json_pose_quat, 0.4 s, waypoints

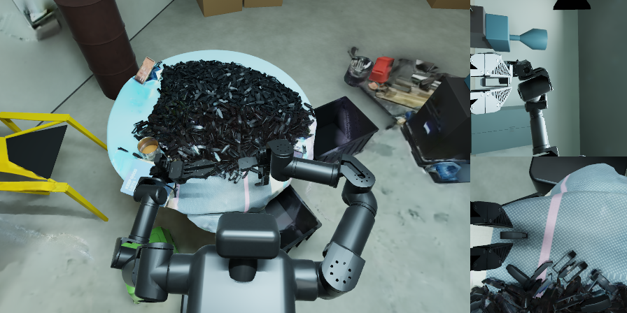R 467 -102 52, 0 1 -100, 97 26 0, 26. L 412 115 248, 0 -94 34, -100 0 0, 15. Camera -117 29 1174, 53 0 -85, 3 -100 2
{"right": {"position": [0.467, -0.102, 0.052], "rotation": [0.003, -0.608, -0.794, -0.001], "gripper": 0.026}, "left": {"position": [0.412, 0.115, 0.248], "rotation": [0.577, 0.408, -0.407, 0.579], "gripper": 0.015}}

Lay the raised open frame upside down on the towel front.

{"right": {"position": [0.429, -0.062, 0.046], "rotation": [0.106, -0.574, -0.810, -0.064]}, "left": {"rotation": [0.578, 0.405, -0.406, 0.581], "gripper": 0.000}}
